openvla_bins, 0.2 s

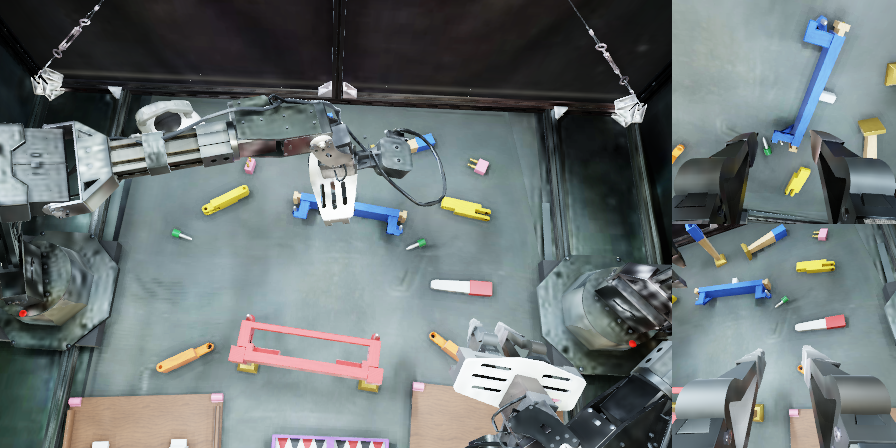R 196 135 672, -11 -35 93, 95 23 20, 28. L 2 -39 829, 14 35 92, -9 -93 37, 43. Camera 924, 1 -35 -94

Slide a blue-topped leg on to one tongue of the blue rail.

128 128 128 128 128 128 110 126 106 135 129 129 122 176
